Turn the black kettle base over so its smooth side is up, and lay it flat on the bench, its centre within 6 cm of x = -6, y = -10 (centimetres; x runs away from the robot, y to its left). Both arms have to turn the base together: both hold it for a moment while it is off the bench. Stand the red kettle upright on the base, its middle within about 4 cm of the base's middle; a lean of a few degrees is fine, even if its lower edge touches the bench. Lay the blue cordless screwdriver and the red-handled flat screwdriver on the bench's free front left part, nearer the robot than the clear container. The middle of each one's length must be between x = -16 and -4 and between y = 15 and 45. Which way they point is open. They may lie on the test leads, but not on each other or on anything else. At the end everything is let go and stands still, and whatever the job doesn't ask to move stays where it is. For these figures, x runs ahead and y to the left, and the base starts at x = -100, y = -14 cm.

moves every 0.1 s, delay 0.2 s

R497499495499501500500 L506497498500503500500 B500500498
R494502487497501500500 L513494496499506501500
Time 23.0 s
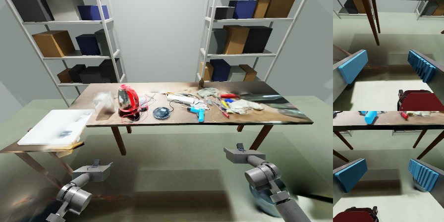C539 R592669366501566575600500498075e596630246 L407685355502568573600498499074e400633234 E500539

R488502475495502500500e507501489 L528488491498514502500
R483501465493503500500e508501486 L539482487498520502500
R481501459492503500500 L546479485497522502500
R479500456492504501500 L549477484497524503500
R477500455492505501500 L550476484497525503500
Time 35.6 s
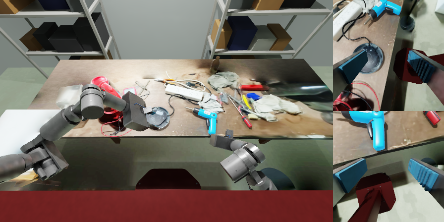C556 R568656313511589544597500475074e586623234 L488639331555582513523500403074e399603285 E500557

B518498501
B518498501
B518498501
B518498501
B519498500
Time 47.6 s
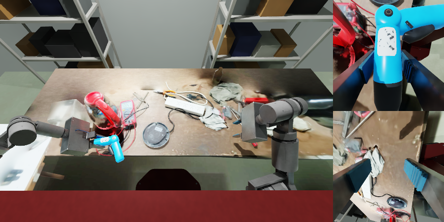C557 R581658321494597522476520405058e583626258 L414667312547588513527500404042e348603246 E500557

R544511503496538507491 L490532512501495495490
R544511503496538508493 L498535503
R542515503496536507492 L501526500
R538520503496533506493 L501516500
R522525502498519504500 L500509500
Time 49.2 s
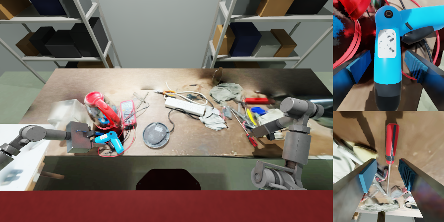C557 R612677324494598516406500467039e588626260 L406684321552583522539500408062e352607243 E500557

R495510498500503501500 L489457492499501501500
R497512500 L515463481497508509500
R499514501 L542472472496515516500
R499513502 L560484473496516517500
R499512502 L569491479497513515500
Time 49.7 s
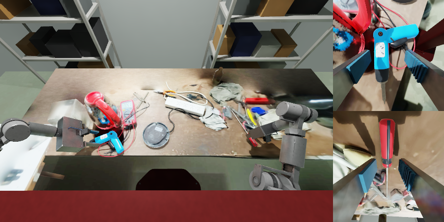C557 R611682324494598518405500470039e586627258 L409669314546587515532500405062e348602245 E500557

R500508501 L577492490499505508491
R500505501 L579491499500497503491
R500502501500500500461 L579490504499491499489
R500500500500500500461 L579488507499488497491
R500500500500500500479 L564484511493484493493
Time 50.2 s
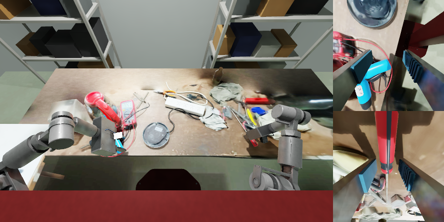C557 R611686325494598517405500470030e586627257 L446664307531595507525499403053e373615267 E500557

R500500500500500500479 L550480512488480488495
R500499500500500500479 L535480514485478487500e536504501
Re505500497 L526481514484479487500e529503499
Re505500497 L521480514484479487500
L518480514484479487500
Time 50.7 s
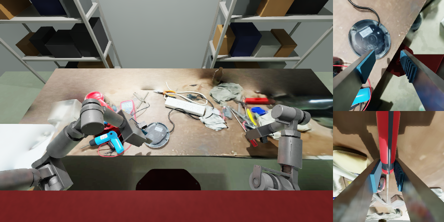C557 R610687325494598517405499470021e586627257 L474656313545589502554475419045e399620273 E500557

L516481514484479486500
L515481514484479486500
L514482513485481488500
L513484512486483489500
L509489508491488492500
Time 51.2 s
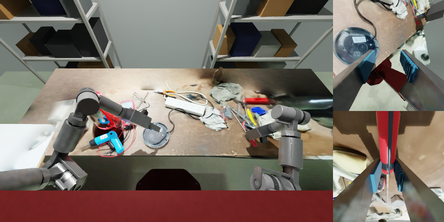C557 R610687325494598517405499470021e587627257 L482646320565576498568441456045e407620272 E500557

L505493505495493495500e494500500
L502497502497497498500e491499502
hold
hold
hold
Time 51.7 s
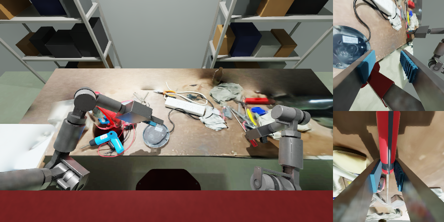C557 R610687325494598517405499470021e587627257 L486642323573569500567429476045e408621272 E500557

R500492500
R500485500
R499469500
R499455501
R479453503501503504490
R460456504501507508490
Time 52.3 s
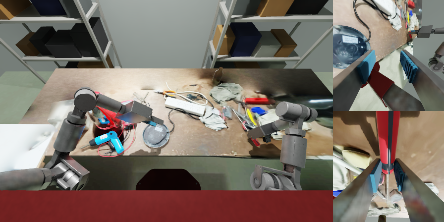C557 R610678323494598516405499470021e586626259 L486642323573569500567429476045e408621272 E500557

R439472506500509513490
R427486507500511515490
R422492507501511516490
R422493506501511516490e464497487
R422493506501511516490e468497483
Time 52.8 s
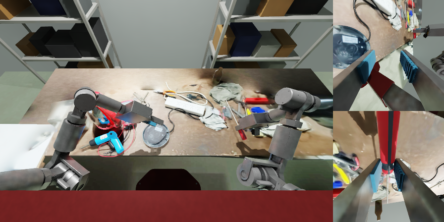C557 R583663326477595519403480486021e573622264 L486642323573569500567429476045e408621272 E500557

R422493505500511516490
R422493506500511516490
R423493506501511516490e503509474
R423493505501511515490e505508475
R423494505501511515490
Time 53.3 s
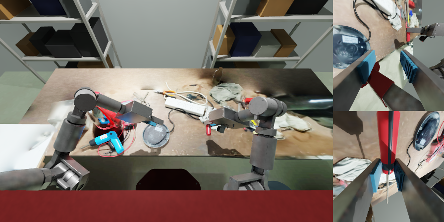C557 R542658331456585529413452508021e560623255 L486642323573569500567429476045e408621272 E500557

R429494504501510515490
R435494504500509514490e502502488
R455496503500506509490e504501495
R474498502501504505490
R489499501500502502490
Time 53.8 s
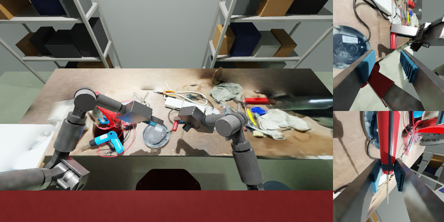C557 R505654334441571540431431522021e560625246 L486642323573569500567429476045e408621272 E500557

R496499500e503500501
Re505501502
hold
L506504501
L511508501
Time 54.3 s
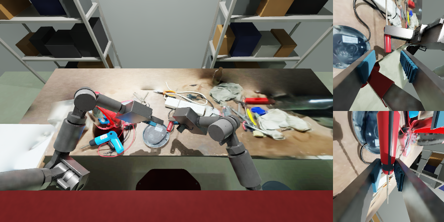C557 R501655334441569541434429524021e561625245 L486642323573569500567429476045e409621272 E500557

L521517501
L529524502500499499500
L527522501e503500499
L521518500e497499503
L512511500
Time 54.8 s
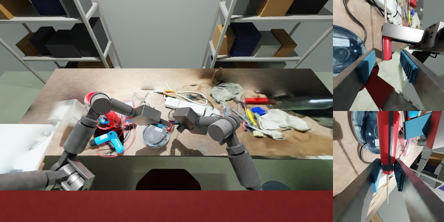C557 R501655334441569541434429524021e561625245 L496650324573568500566429477045e413621270 E500557

L507506500
L503502500500500500460
L501500500500500500460e496498503
L500501500500500500478e495498503
L501499500501501500480
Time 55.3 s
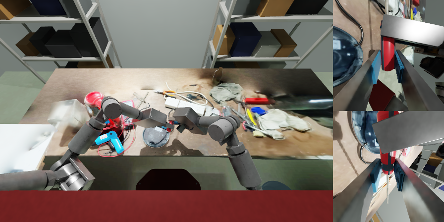C557 R501655334441569541434429524021e561625245 L500656324573569501567429477022e412621271 E500557

L501499500500501500480
L501499499500501500480
hold
hold
hold
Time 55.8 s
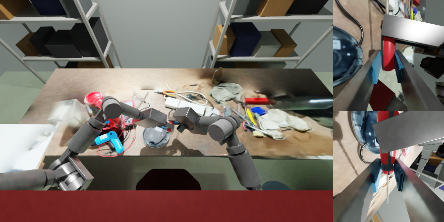C557 R501655334441569541434429524021e561625245 L500656324573569500567429477021e411621272 E500557

hold
R500499500500500500525
R500499500500500500525
R500500500500500500515
L499500501
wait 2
R504495497
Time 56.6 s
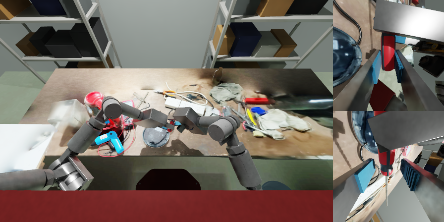C557 R501655334441569541434429524045e561625245 L501655323573568500566429476021e411621272 E500557

R508490494
R514481490503496499500e522505503
R519474487505492498500e533507508 Le491498503
R515480491510485496500 L496501498502502502490e487497505
R506485497515479495500 L491502496505505504490
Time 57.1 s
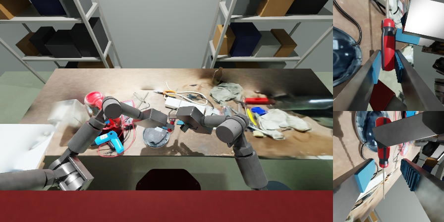C557 R505649331439568540433429520045e566626246 L501655324573568500566429476021e411621272 E500557

R501488500516477495500e536498522 L483503490509510507490
R500490501516476495500e536495525 L476504486513515511490
R500492502516476495500 L472505483515517514490
R498492503515477495500 L470505483516518514490
R497492503515477495500 L468506482516519514490
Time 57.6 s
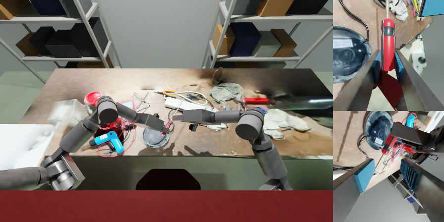C557 R507642329430564532428437471045e582626255 L493656319564577500568443454021e404619274 E500557

R497493503515477495500 L468507482516519515490
R497493503515477495500 L463507482515519515490
R497493503516477495500 L458506482515520515490e482503491
R497493504516477495500 L444507484514519514490e472505482
R497494503515477495500 L434508484512518512490
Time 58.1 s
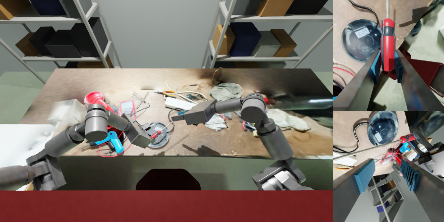C557 R505638330425564519446458427045e590620268 L474659310542591506556480419021e391616276 E500557

R497493503515476495500 L425508490507514508490
R497493503516476495500 L422507495502510505490e398427508
R497494503514479495500e493484519 L420506498500507504490e400404507
R497494503513481495500e491485517 L415506498499506504490
R497495502509486497500 L418505498498506503490
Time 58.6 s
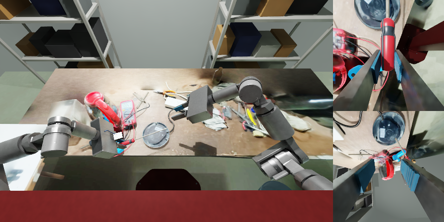C557 R504635332427568505482488402045e591612280 L439663306530595511533501405021e360602270 E500557

R498497501505492499500 L419505498498506503490e463450464
R499499500502497499500 L420504499499503502490e473453467
L421504499498501502490
L421502502499499502490
L423501505499496501490
